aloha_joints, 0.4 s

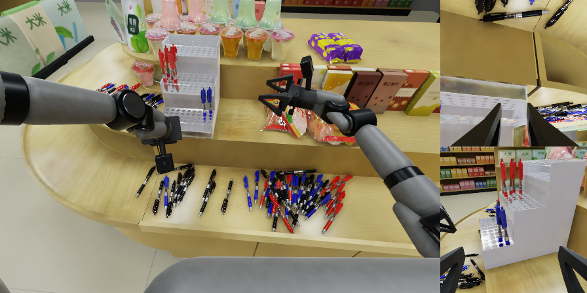R joints -16 29 -10 -95 33 6 -57, 623 -74 325, 38 93 0, 93 -38 -1, 89. L joints -78 52 -95 -96 -59 -7 -38, 536 223 216, 54 11 -83, -20 98 0, 24. Torso joints 539. Base. Camera 65 59 663, 70 0 -72, 0 -100 0
[-1.356, 0.912, -1.656, -1.681, -1.028, -0.120, -0.671, 0.27, -0.272, 0.511, -0.176, -1.656, 0.582, 0.101, -0.989, 0.99, 0.539, 0.000, 0.000, 0.000]

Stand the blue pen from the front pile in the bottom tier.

[-1.288, 0.850, -1.588, -1.474, -0.920, -0.438, -0.624, 0.27, -0.272, 0.511, -0.176, -1.656, 0.582, 0.101, -0.989, 0.99, 0.539, 0.000, 0.000, 0.000]
